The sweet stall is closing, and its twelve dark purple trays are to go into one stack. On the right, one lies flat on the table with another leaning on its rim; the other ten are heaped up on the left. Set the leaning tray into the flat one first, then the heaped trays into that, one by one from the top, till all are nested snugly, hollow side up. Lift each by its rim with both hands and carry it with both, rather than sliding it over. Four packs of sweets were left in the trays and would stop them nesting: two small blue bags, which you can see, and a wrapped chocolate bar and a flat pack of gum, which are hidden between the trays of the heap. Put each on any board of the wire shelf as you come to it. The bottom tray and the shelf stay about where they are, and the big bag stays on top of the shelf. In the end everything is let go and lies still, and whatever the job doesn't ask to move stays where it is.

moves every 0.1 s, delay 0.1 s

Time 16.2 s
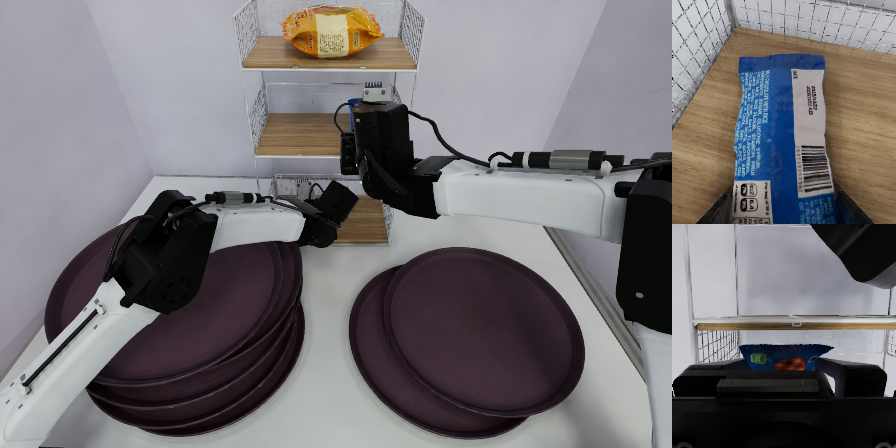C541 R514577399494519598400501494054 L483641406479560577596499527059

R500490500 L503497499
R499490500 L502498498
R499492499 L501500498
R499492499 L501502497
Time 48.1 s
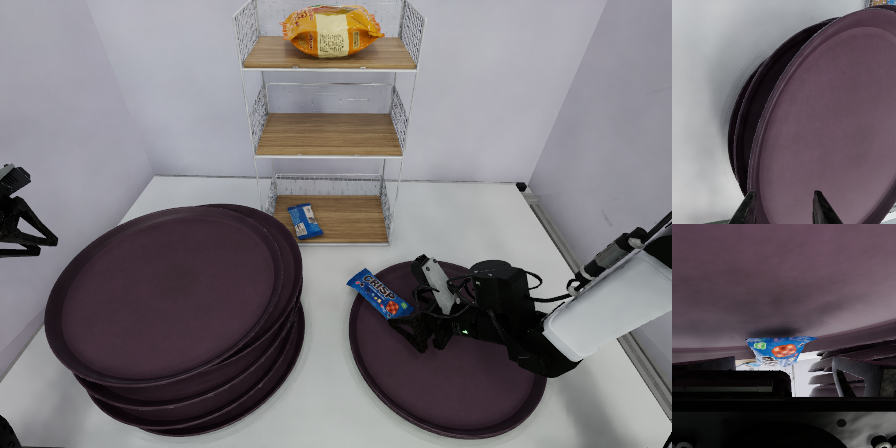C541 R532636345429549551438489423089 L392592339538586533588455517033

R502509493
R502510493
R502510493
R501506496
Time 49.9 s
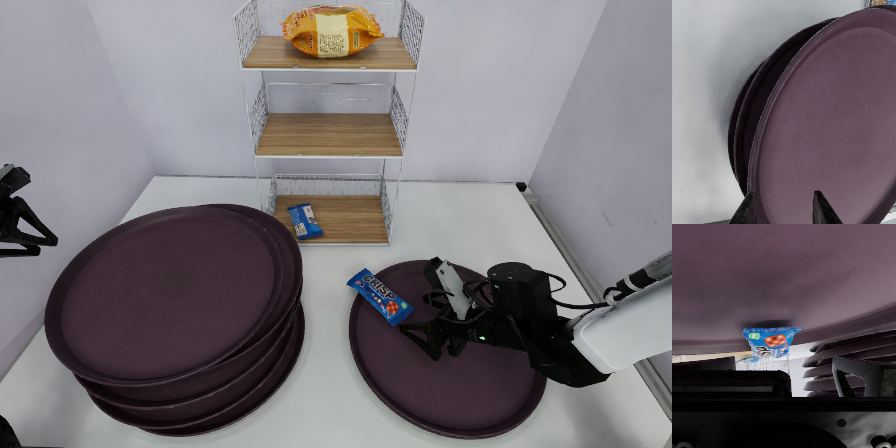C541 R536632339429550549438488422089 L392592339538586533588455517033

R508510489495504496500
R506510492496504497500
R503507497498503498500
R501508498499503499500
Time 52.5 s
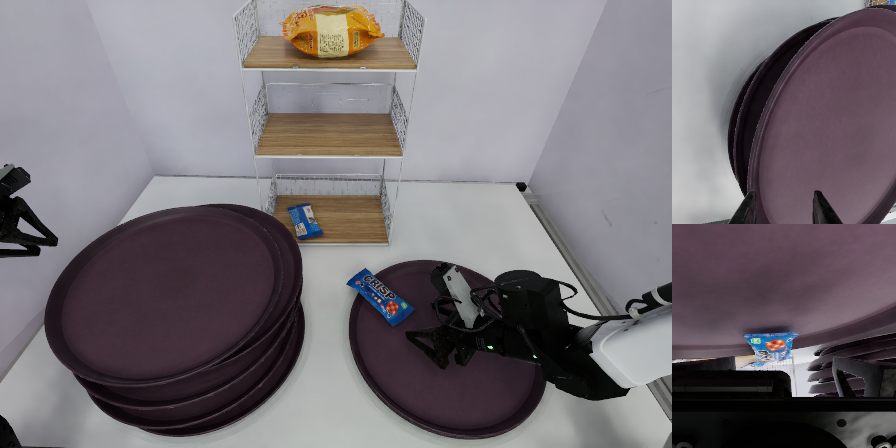C541 R539632335432552552434488426089 L392592338538586533588455517033

R513509484495504497500
R511509489496504497500
R509508491497503498500
R507507495498502499500
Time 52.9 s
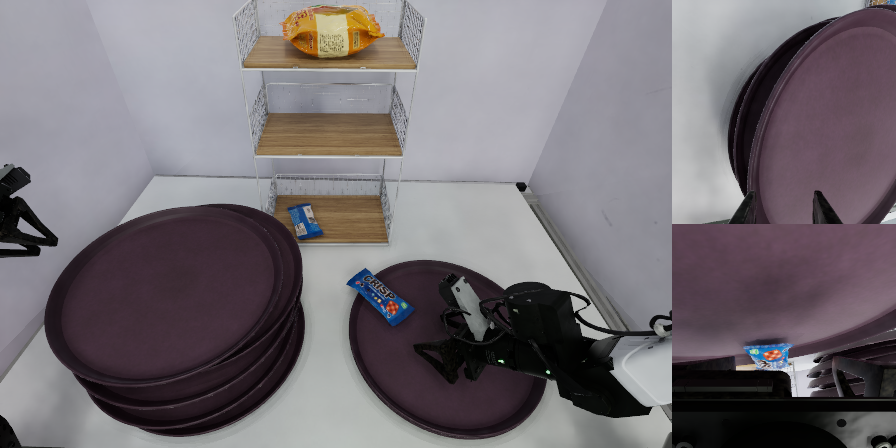C541 R542634330435556551432487428089 L392592338538586533588455517033

R504506498
R502506500
R501507501
R501506501
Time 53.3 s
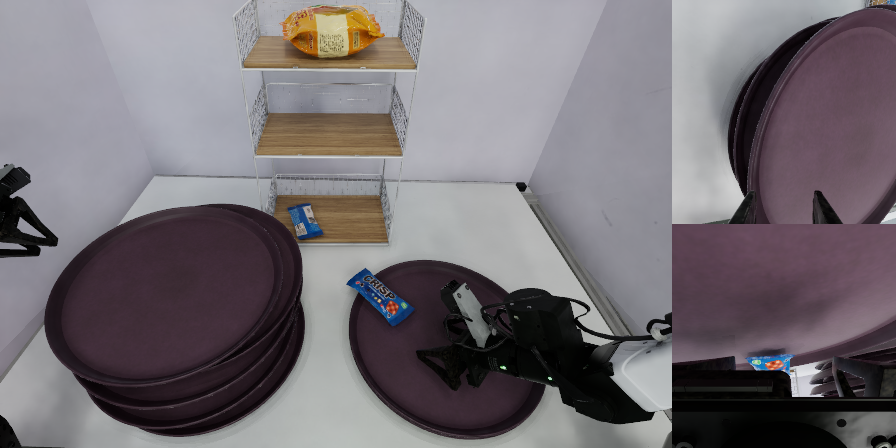C541 R544637329436558551431486429089 L392592338538586533588455517033

R500501502
R499497503
R500496503
R500498502
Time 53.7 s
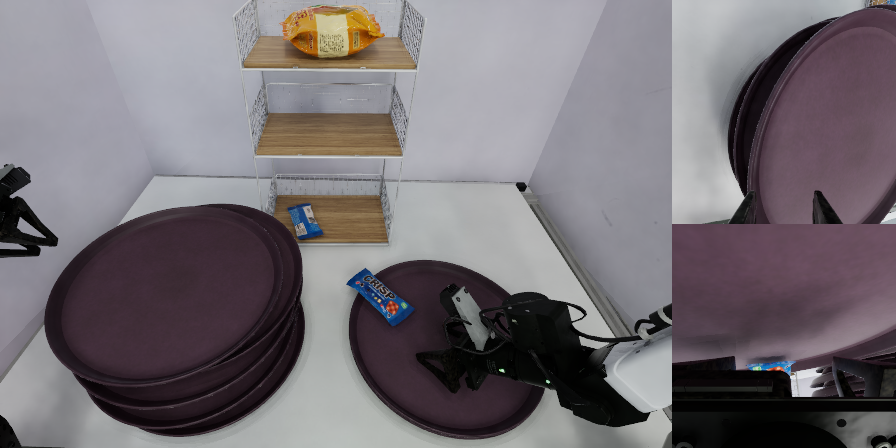C541 R544638329436557551431486429089 L392592338538586533588455517033

hold
hold
hold
hold
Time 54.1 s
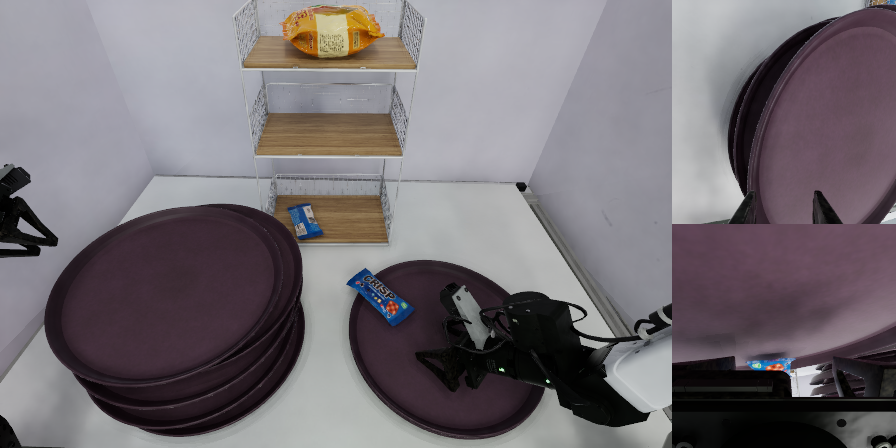C541 R543637329435556551431486429089 L392592338538586533588455517033

hold
R509501502501493499500
R516501504502486499500
R522502505504479498500
R520502499504472498500
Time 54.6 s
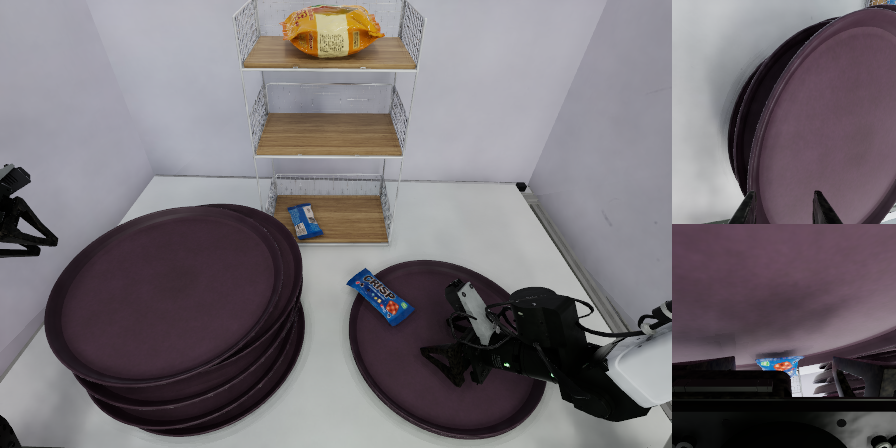C541 R547637332435556551432487428089 L392592338538586533588455517033

R513503493504466498500
R509500492504463499500
R501496493504469501500
R495495490502477502500
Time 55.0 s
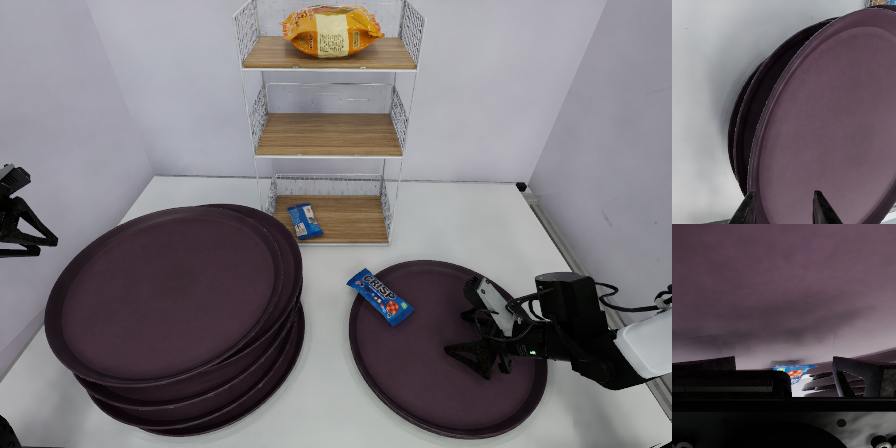C541 R556639335428557540446491416089 L392592338538586533588455517033

R491496485500483503500
R489502488499488503493
R490505493500491503493
R490508496500493503495
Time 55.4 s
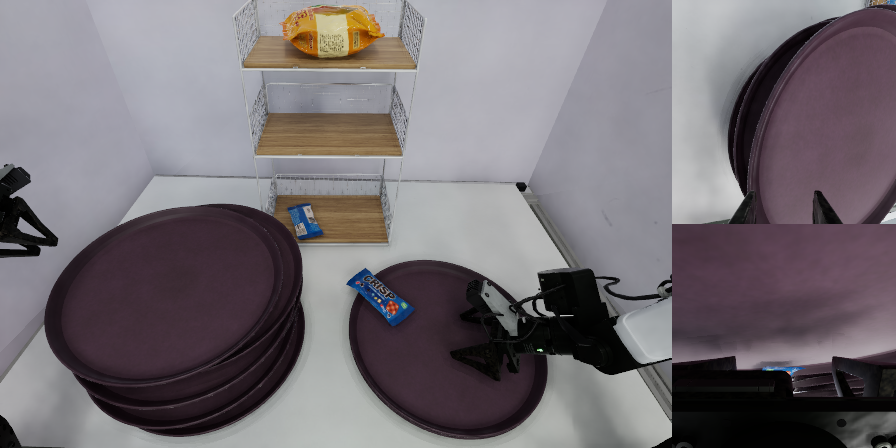C541 R556640333424557532457493410086 L392592338538586533588455517033

R490508496500494503500
R492508494498495502500
R493510492496496501494
R495513490494497500494
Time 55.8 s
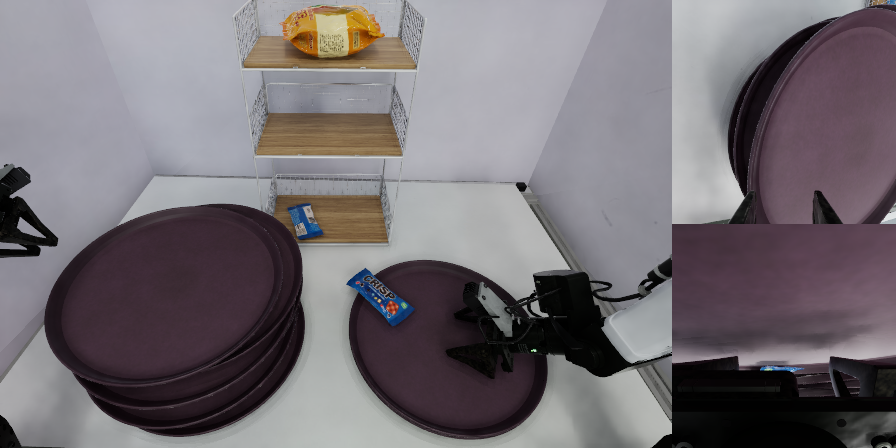C541 R554641335422553533460497409083 L392592338538586533588455517033

R496513489493497500495
R496512488492497500491
R498511487491498499491
R499510486490498499480
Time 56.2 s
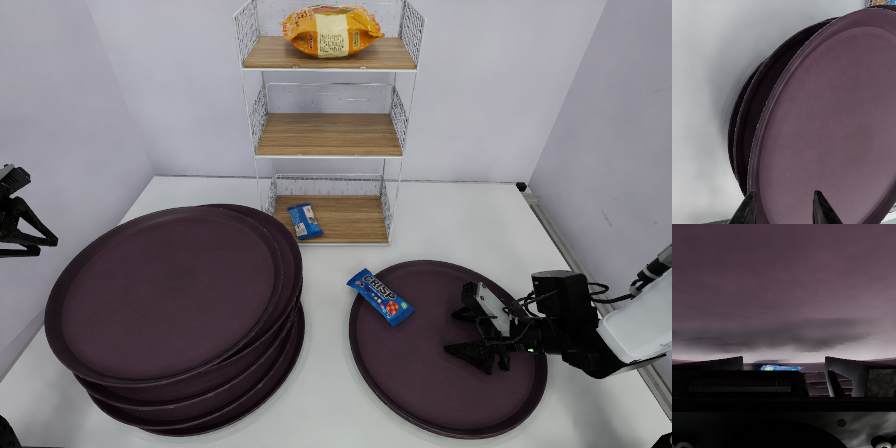C541 R554641336421551534460499408072 L392592338538586533588455517033

R499509485490498499485
R499507486490498499481
R499506486490498499490
R499506486490498499493
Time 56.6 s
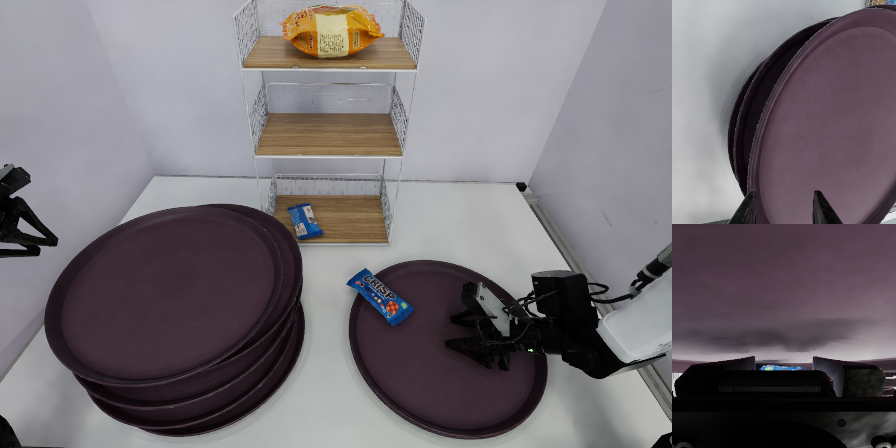C541 R554641335421551533460499408050 L392592338538586533588455517033

R499507486491498499500
R499507487491498499500
R499507487491498499500
R499507487491498499500
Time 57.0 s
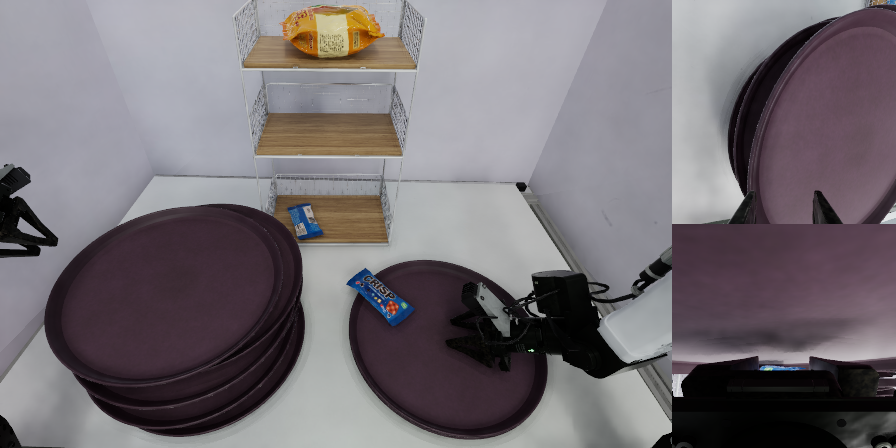C541 R554641335421552533460498408046 L392592338538586533588455517033

R499506488492498499500
R499506489493498499500
R499506491493498500500
R500506492494499500500
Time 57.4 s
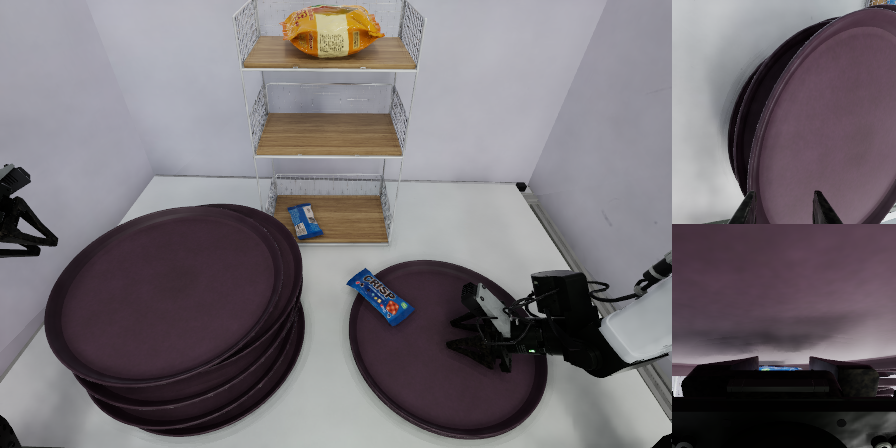C541 R554641334421553531461496408046 L392592338538586533588455517033

R500506493495499500500
R501506494496499499500
R503499494496500499540
R505492495496500499540
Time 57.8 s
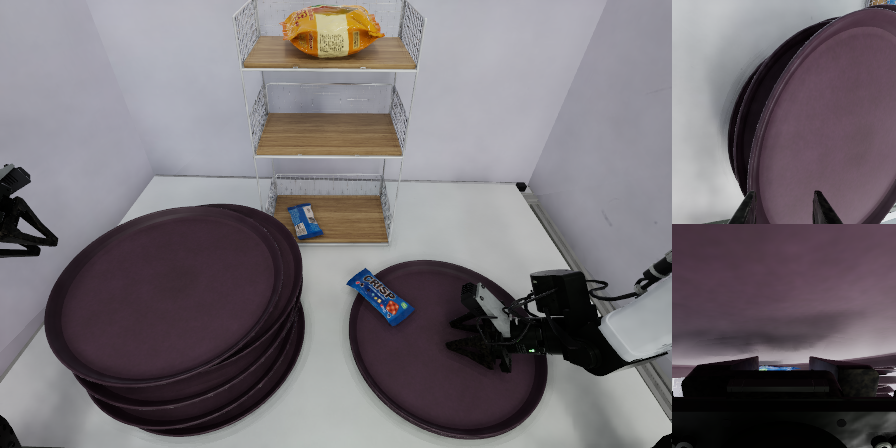C541 R553641333420552529463494407052 L392592338538586533588455517033

R506493498498501498534
R507495504500502497509
R505497508503502498505
R505498510504503498500
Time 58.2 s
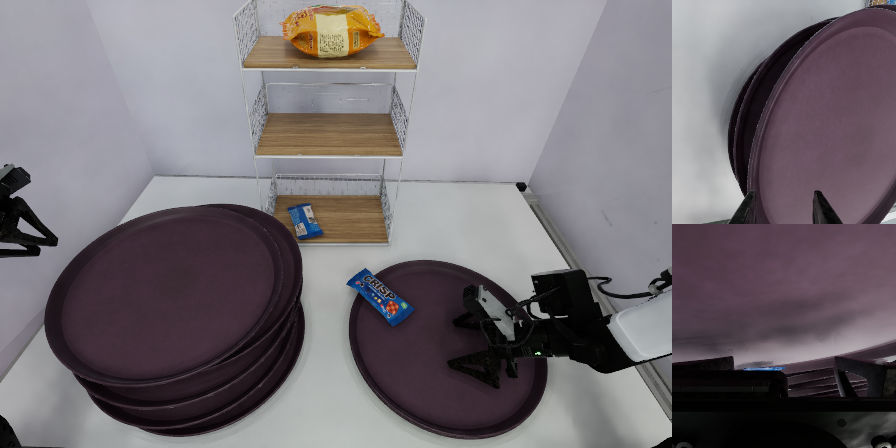C541 R553640329420554524465488407092 L392592338538586533588455517033

R503502511505503499490
R502507511505503499490
R500511509504502499493
R500512508503503499500
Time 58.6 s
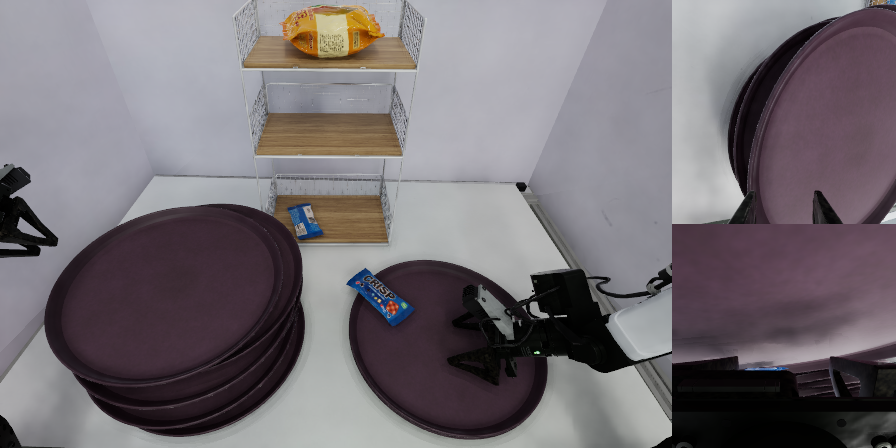C541 R553640330419554524465489407083 L392592338538586533588455517033

R502513506502503498494
R503516504500504497494
R503516501499504497500
R504515499497504497491
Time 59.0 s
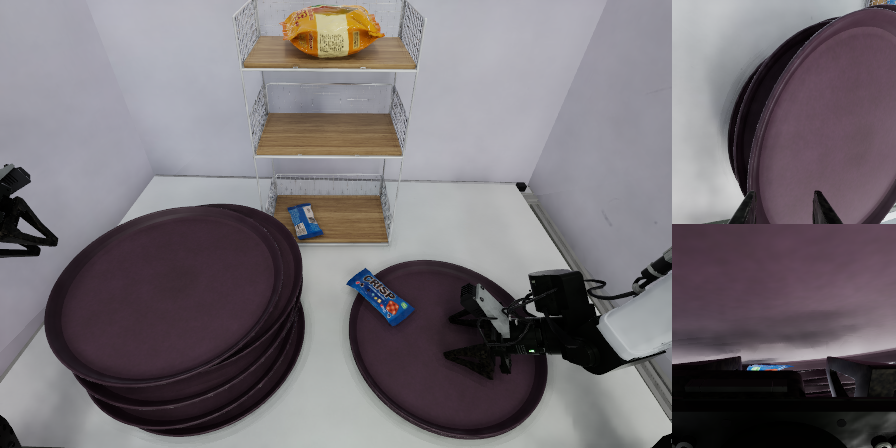C541 R552640333418551527465494406078 L392592338538586533588455517033

R505514497496504496491
R505513496495504496480
R505512494494503496485
R505510494494503497481
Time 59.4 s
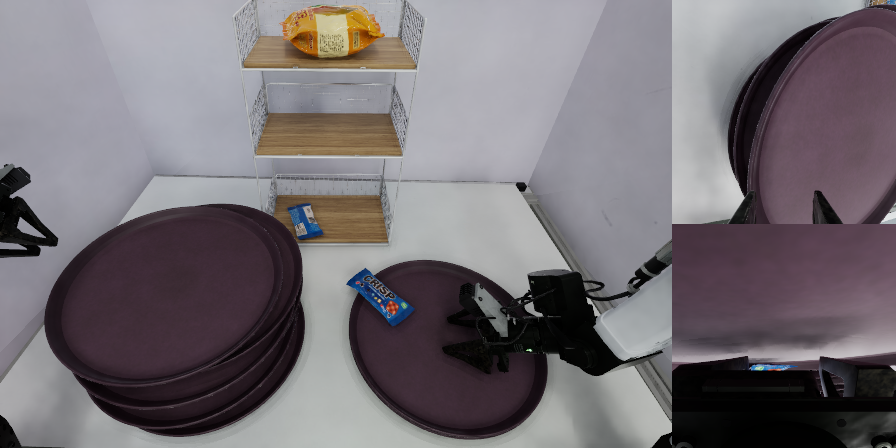C541 R552641334419551529464496407060 L392592338538586533588455517033

R505509493494503497490
R505509493494502497493
R505509493495502497500
R505509494495502497500
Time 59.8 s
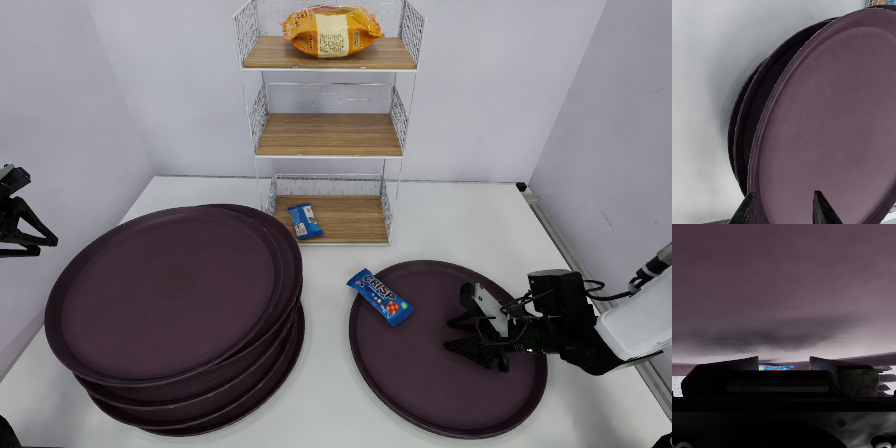C541 R552641334419551529464495407047 L392592338538586533588455517033

R505509494495502497500
R505509494495502497500
R505509494495502497500
R504509495496502497500
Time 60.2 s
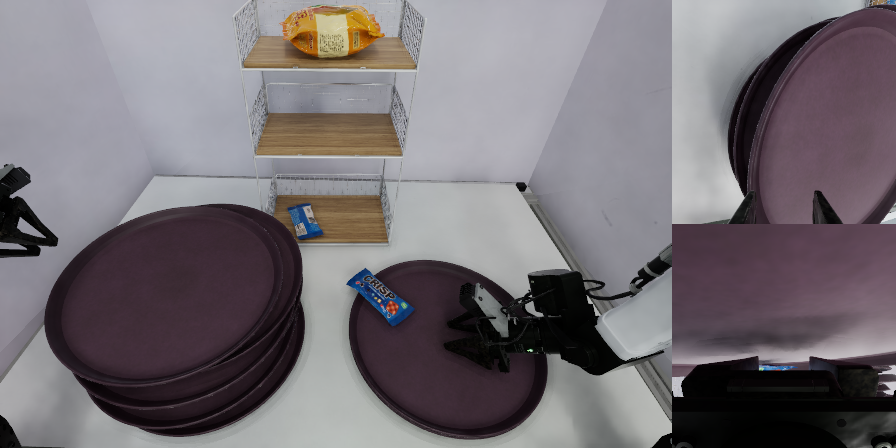C541 R552641334419551528464495407046 L392592338538586533588455517033

R504509495496502498500
R507500495496502498540
R509492496496502498540
R509492497497503497534
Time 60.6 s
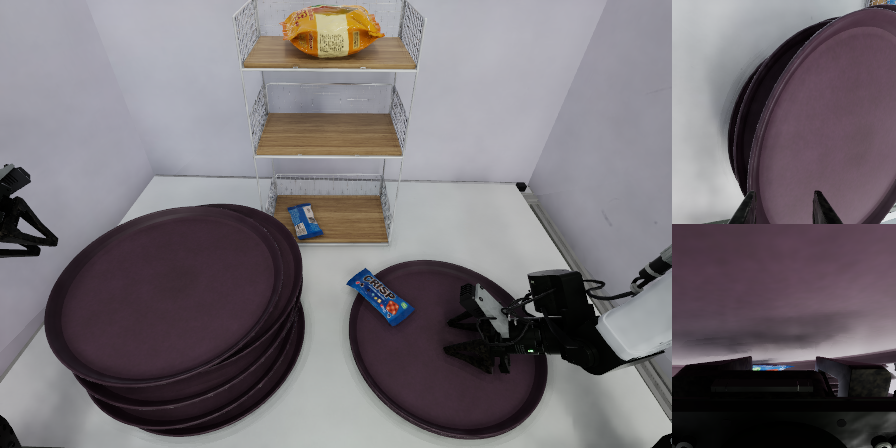C541 R552640332418552526465492407071 L392592338538586533588455517033

R507495501499503497509
R504497505502502498505
R503497508504502499500
R501502509504502500490
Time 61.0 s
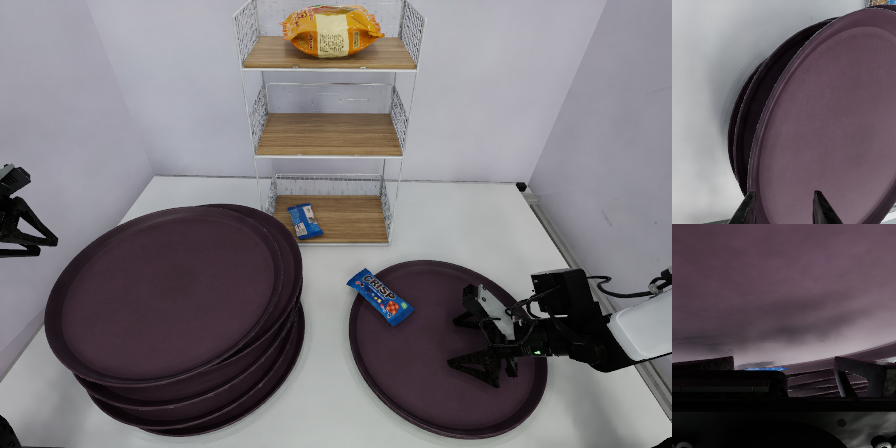C541 R553640330420555524464488407092 L392592338538586533588455517033

R500507509504502500490
R499511508504502500493
R498513505
R500512503
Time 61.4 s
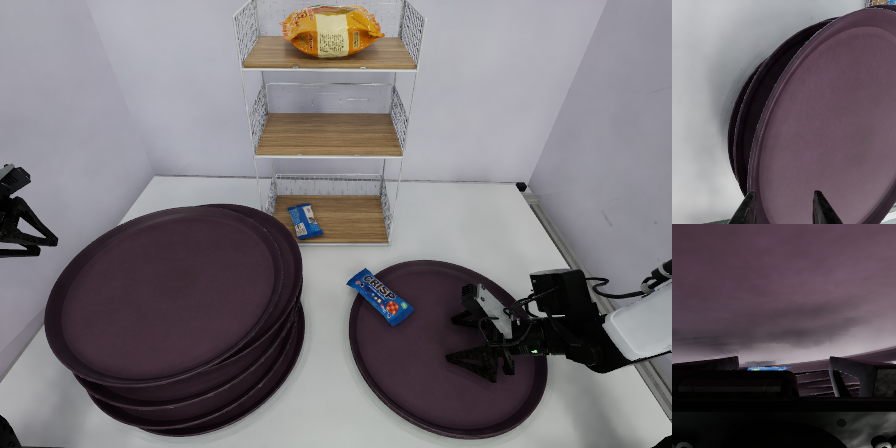C541 R553640332419553526464492407083 L392592338538586533588455517033

R502514500499502498494
R502517497497502498494
R502518496496502498500
R502517494495502498491
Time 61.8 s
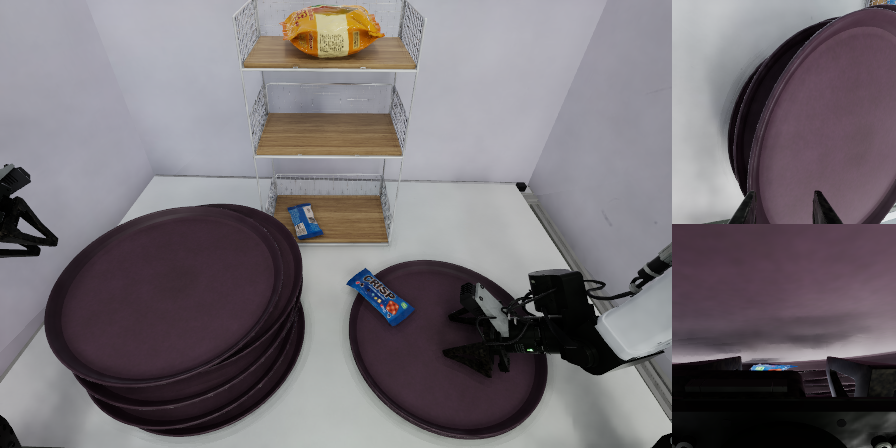C541 R552641334419550529464496407078 L392592338538586533588455517033

R503516492494503497491
R504515490493503497480
R504513489492502497485
R503512487491502497481
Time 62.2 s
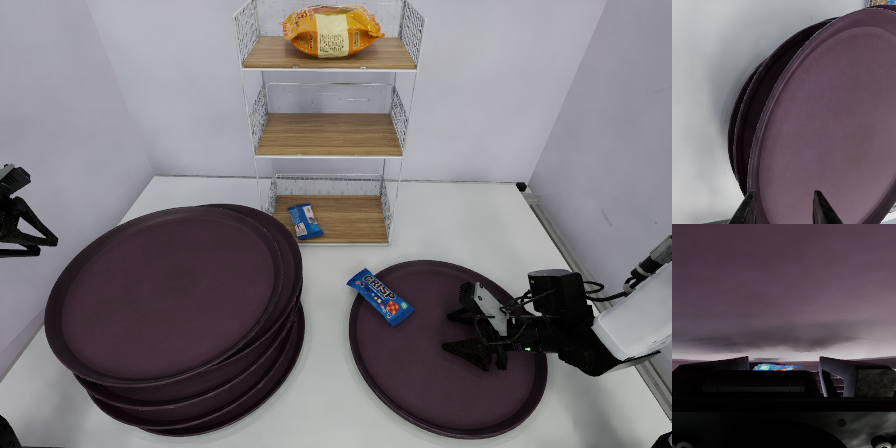C541 R552641336419550531463499407060 L392592338538586533588455517033

R503511486491501498490
R503511486491501498494
R502511486491500498500
R502511487492500498500
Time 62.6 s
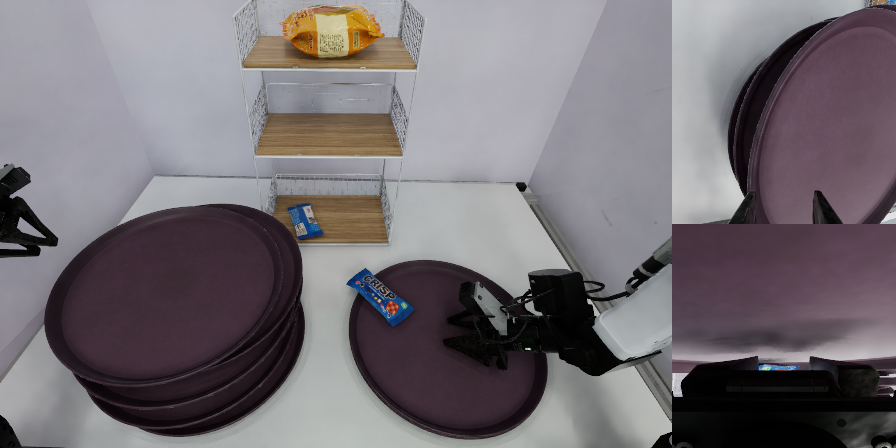C541 R553641336420551532462498407047 L392592338538586533588455517033

R502511487492500498500
R502511488492500498500
R502511488492500498500
R502511488492500498500
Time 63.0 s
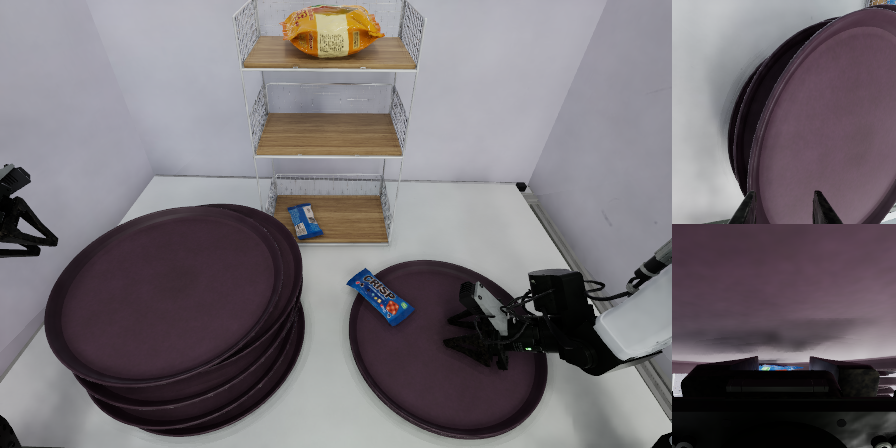C541 R553641335420551531462498407047 L392592338538586533588455517033

R502511488493500499500
R502504488493500499500
R502497488493500499500
R495492492493504499506
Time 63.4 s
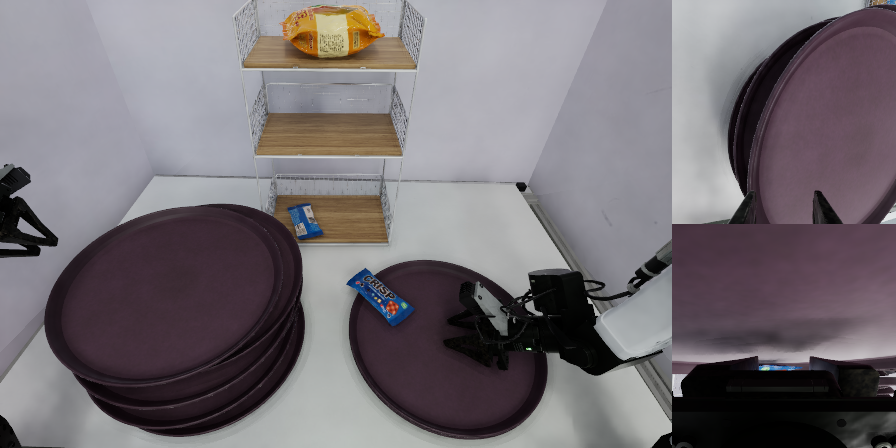C541 R553641335420552531462497407047 L392592338538586533588455517033

R487487498494508501506
R473484508497513502528
R464481517500517504525
R467480523503518504517
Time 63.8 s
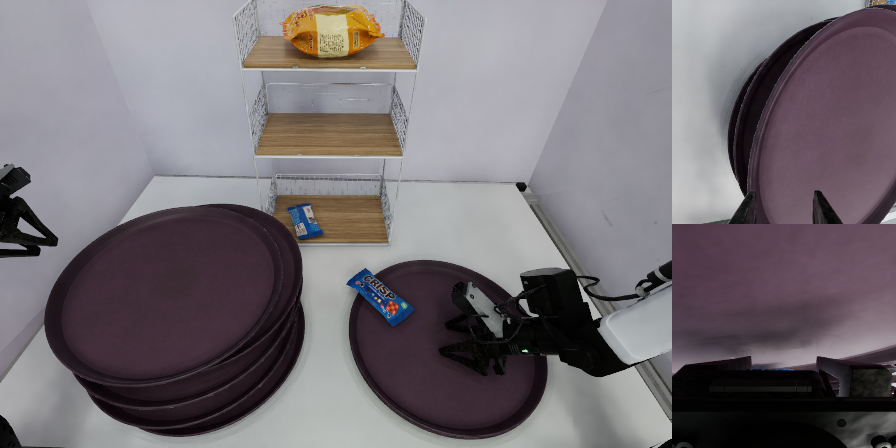C541 R549640331423557529458489410067 L392592338538586533588455517033

R467481531505521505518
R468480536506522506517
R469481536507520507511
R472482534507519507500
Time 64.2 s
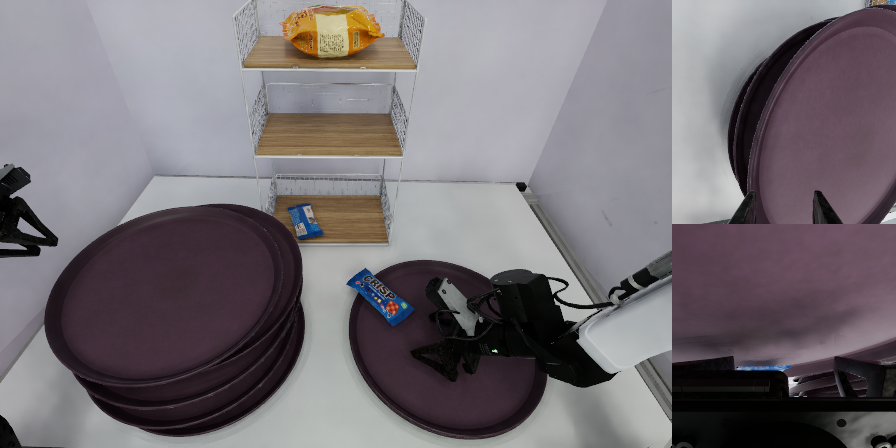C541 R539640334429559538446489417092 L392592338538586533588455517033

R476483531508518507500
R477483528508516507500
R480483523507513507500
R486486519506509507500
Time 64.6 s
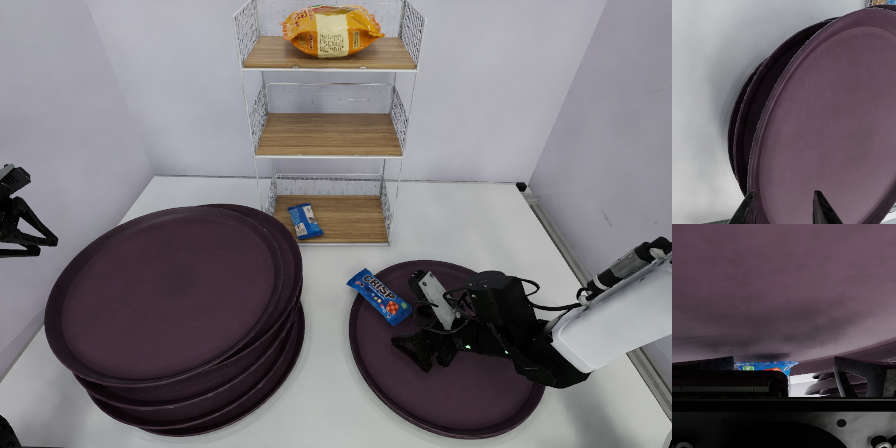C541 R534640338436559549435491425092 L392592338538586533588455517033

R490489516506506507500
R491492514506504507500
R491495512505503507500
R491497509504502506500
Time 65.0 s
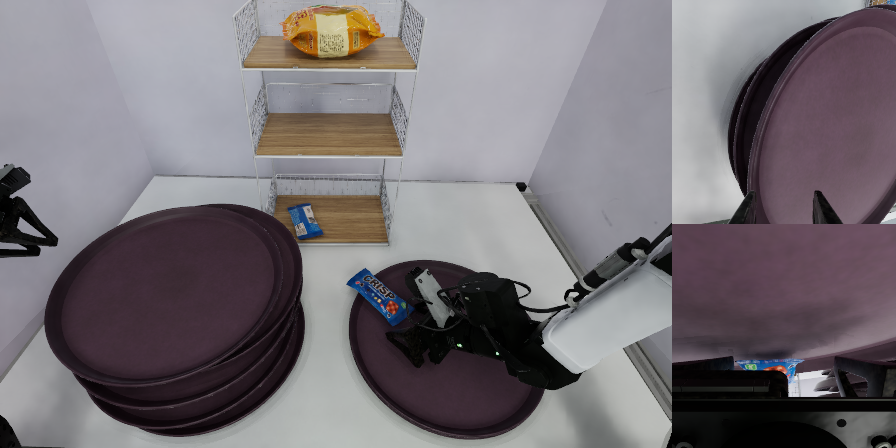C541 R533640341437557553431491428092 L392592338538586533588455517033

R492499507503501505500
R493499505502500504500
R494499504502500504500
R495499503501500503500
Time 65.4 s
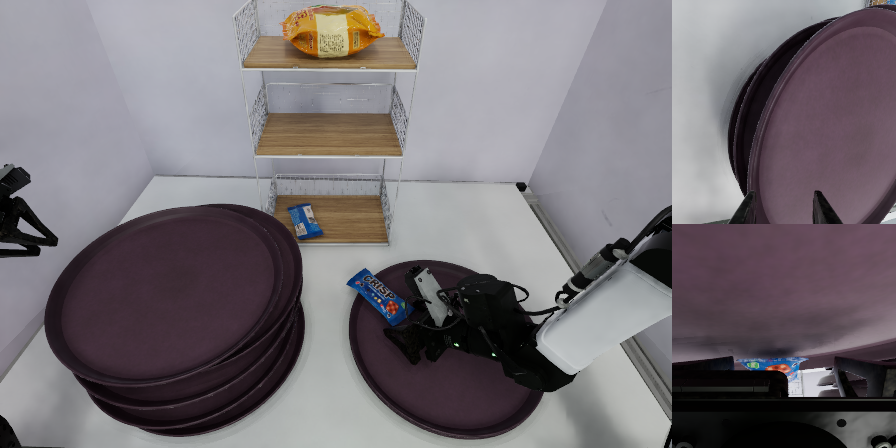C541 R532640342437554556430492429092 L392592338538586533588455517033

R495499502
R495499502
R495499502
R496499502
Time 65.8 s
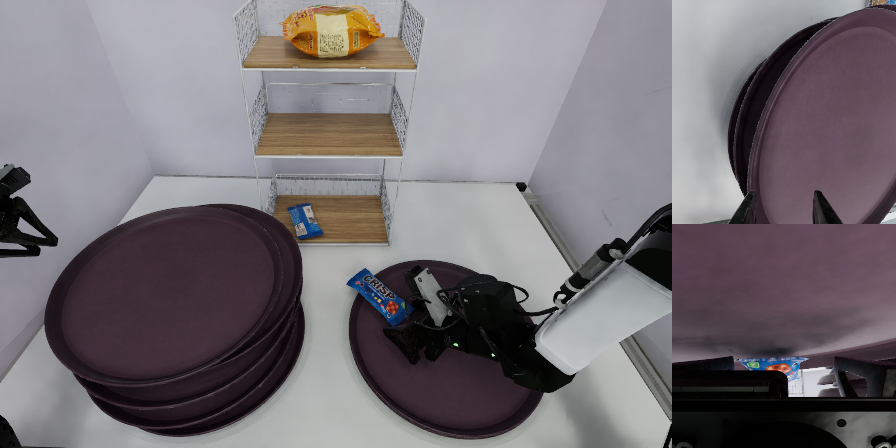C541 R532640343437553556430492429092 L392592338538586533588455517033

R496499501
R496499501
R496495506505500500500
R497491511511501497500
R495492513510501497500
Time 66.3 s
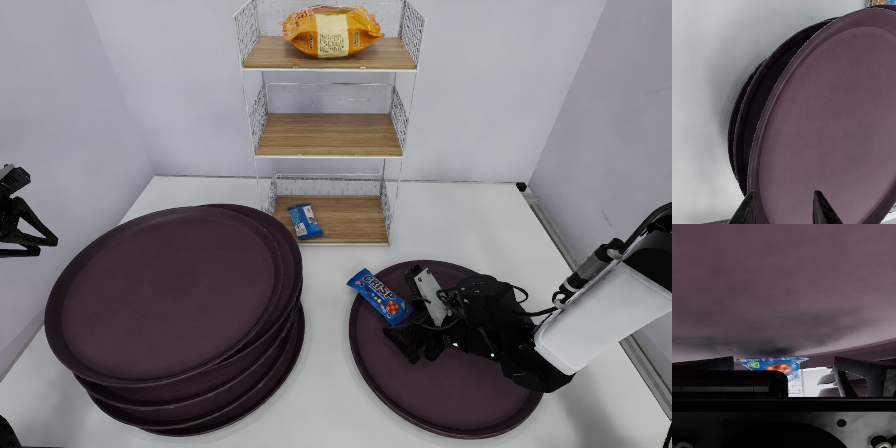C541 R532640343437553556430493429092 L392592338538586533588455517033

R492493513509500498500
R493497513507500500491
R494500510506500501491
R495503506505500501493
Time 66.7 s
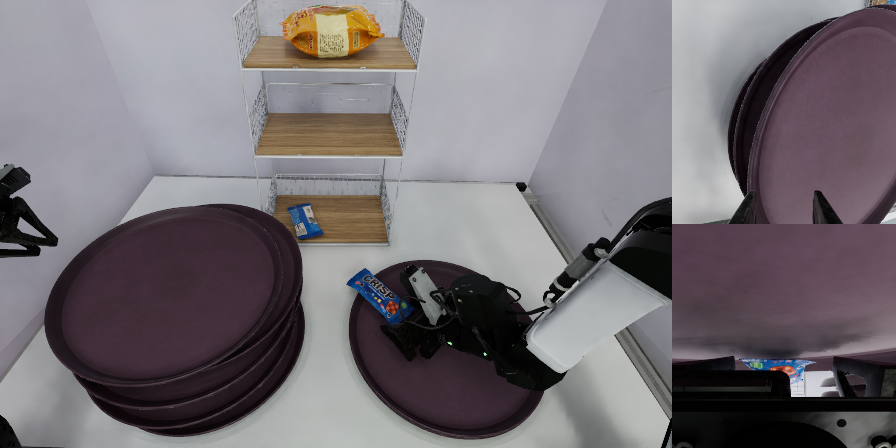C541 R531641345439552560429498429087 L392592338538586533588455517033

R496503503503499501500
R497506502502499501493
R497509500501499500493
R498509500500499500495
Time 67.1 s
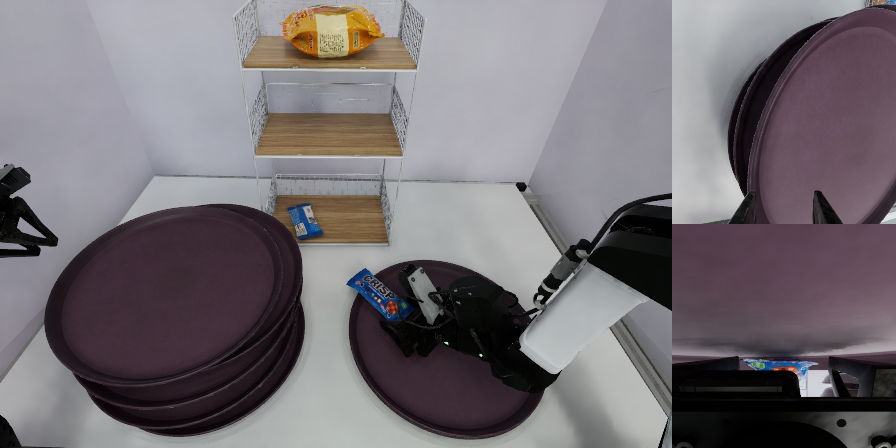C541 R530641347438549562429500430080 L392592338538586533588455517033

R499508499500499499491
R500507497499499498492
R501506497498499498480
R501506496498499497485
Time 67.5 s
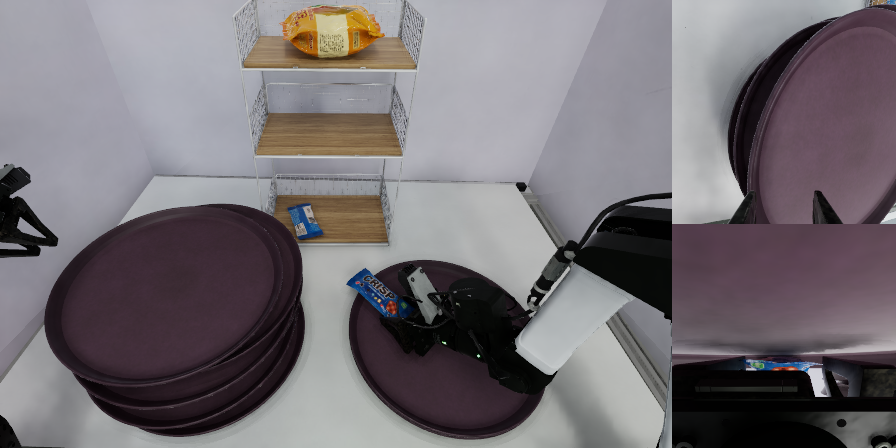C541 R529641348438546563429500430068 L392592338538586533588455517033

R501504496498499497481
R501503496498499497483
R501503496498499497484
R501503496498499498484
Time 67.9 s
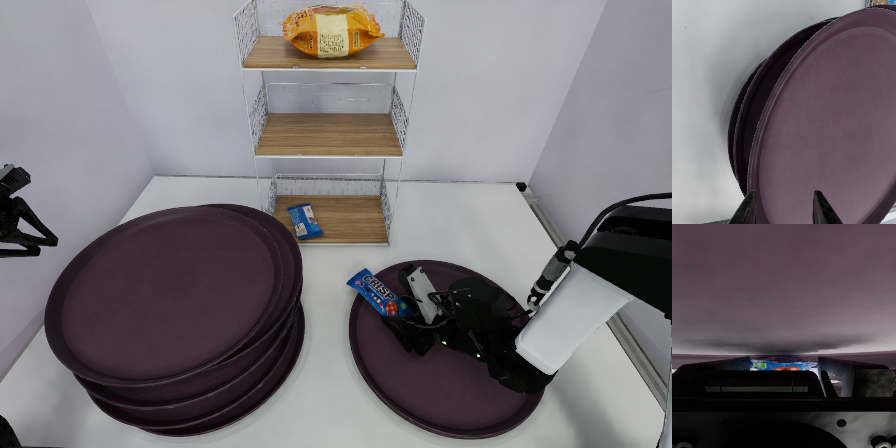C541 R529641348438547563429500430062 L392592338538586533588455517033

R501503496498499498490
R501503496499499498490
R501503496
R501503496
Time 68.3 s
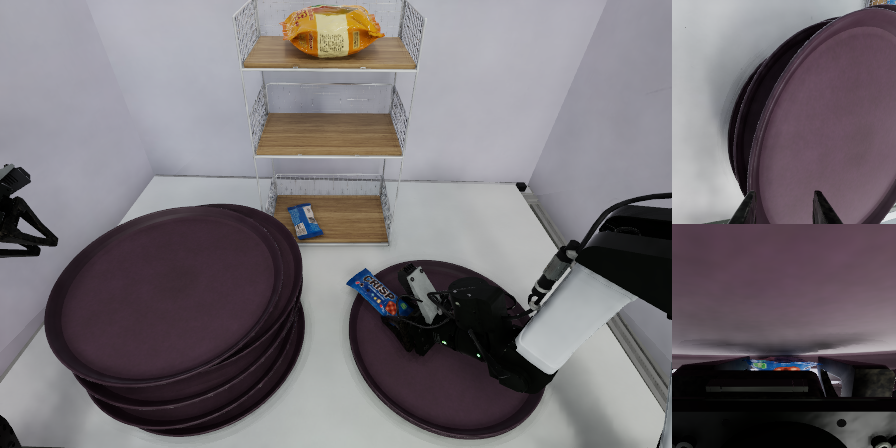C541 R529641348438547563429500430062 L392592338538586533588455517033

R501503497
R501503497
R501503497
R501503497
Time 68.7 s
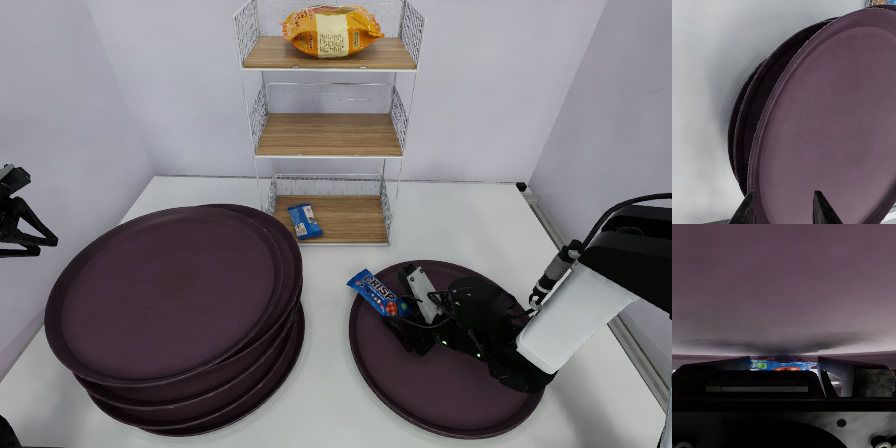C541 R529641347438547563429500430062 L392592338538586533588455517033

R501494499
R501484501500501500490
R500475501502502501490
R499467503505503502490
R495449508511505505490
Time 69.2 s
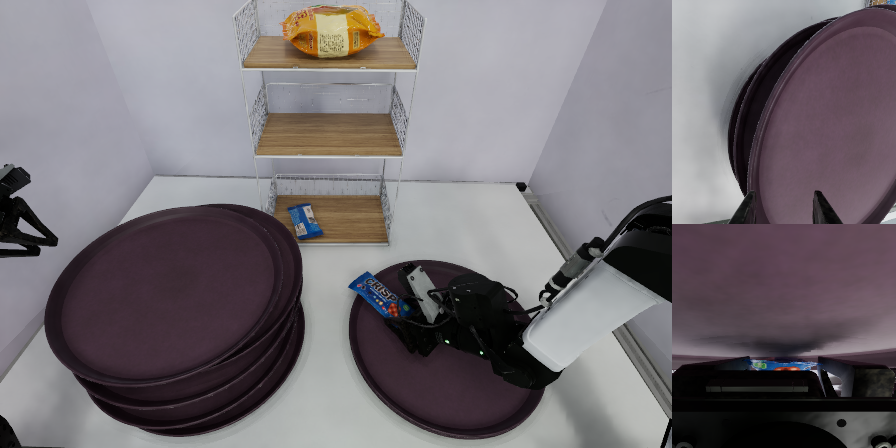C541 R530640346440553560429500430062 L392592338538586533588455517033

R492430514517508508490
R488408523523511512490
R489417526522510513490
R490433526519508513490
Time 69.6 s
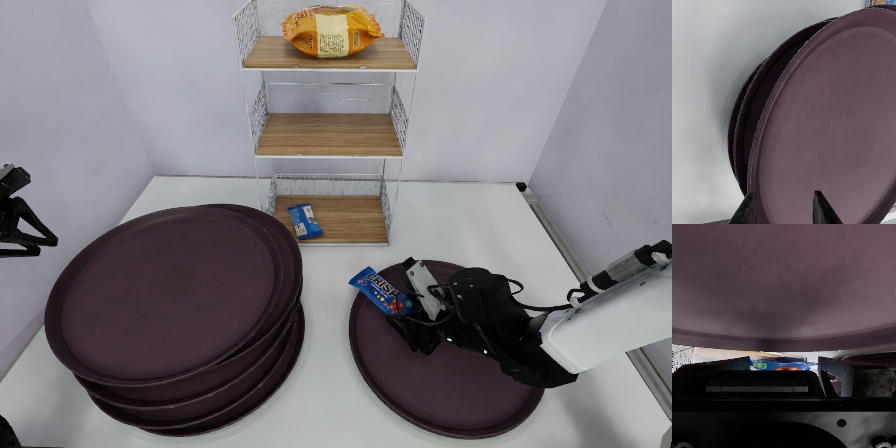C541 R530632344443552564427505432062 L392592338538586533588455517033

R489426530520509514490
R489434526519508513490
R487432525519506514490
R484415531523508517490
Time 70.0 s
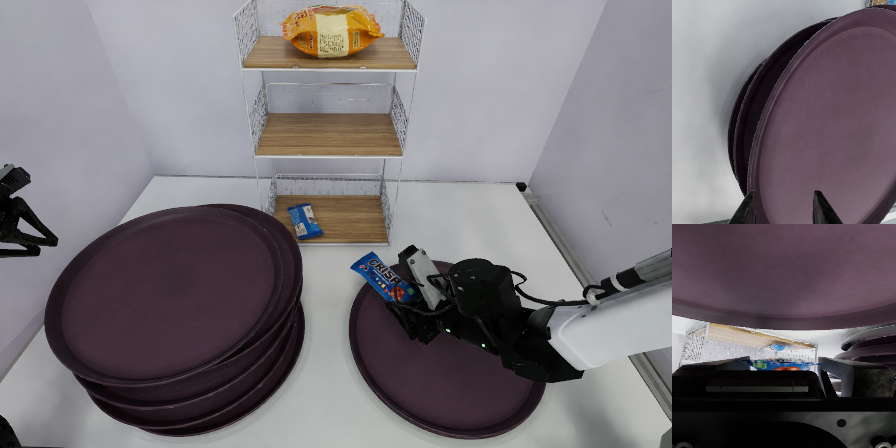C541 R530626346447549569424509436062 L392592338538586533588455517033

R486423529521507516490
R486427527520507516490
R485415529522508517490
R488423525520508516490
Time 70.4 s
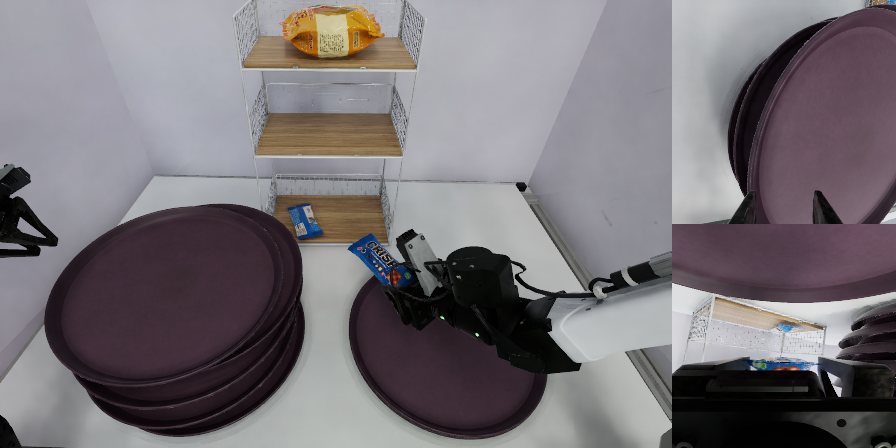C541 R528619349449544574421511439062 L392592338538586533588455517033

R488425524520506516490
R487414530522509518490
R490423528520508517490
R489426526519507517490
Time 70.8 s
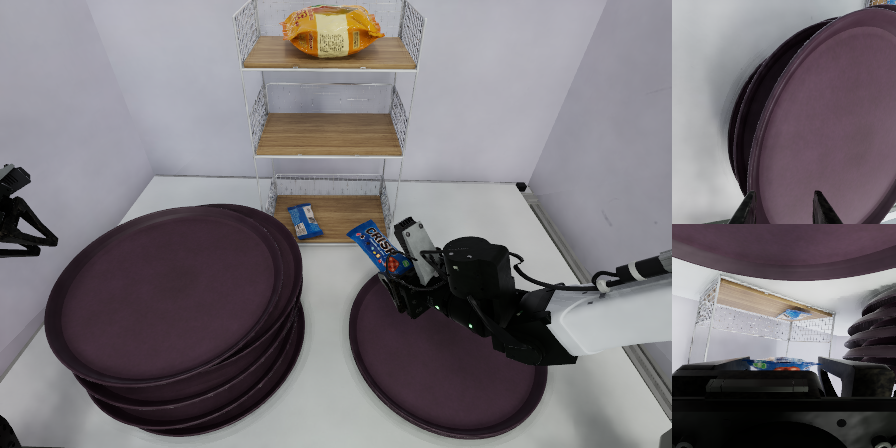C541 R526612353451539578419513443062 L392592338538586533588455517033

R488418530521510517490
R491427525519509516490
R490429524518507516490
R490426532518510517490
